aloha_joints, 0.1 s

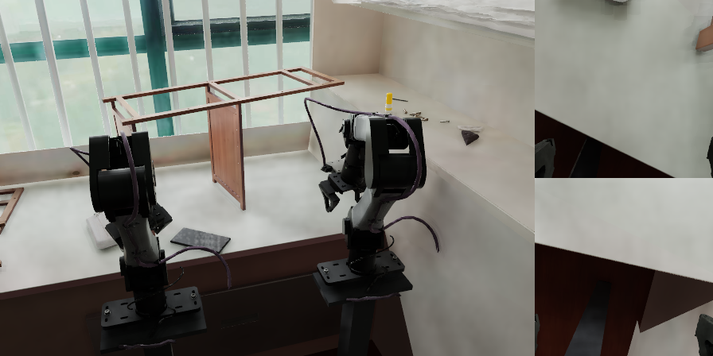R joints -15 55 38 -60 -6 -26, 170 -266 114, 22 5 -97, 21 -98 0, 89. L joints -1 63 29 -37 -7 -29, 216 257 69, 33 12 -94, 48 -88 6, 89. Camera -728 187 728, 85 -23 -48, -26 -96 0
[-0.020, 1.105, 0.505, -0.637, -0.127, -0.512, 1.00, -0.253, 0.968, 0.656, -1.051, -0.104, -0.456, 0.99]

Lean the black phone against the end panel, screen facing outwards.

[-0.345, 1.105, 0.492, -0.642, -0.370, -0.979, 1.00, -0.253, 0.968, 0.656, -1.051, -0.104, -0.456, 1.00]
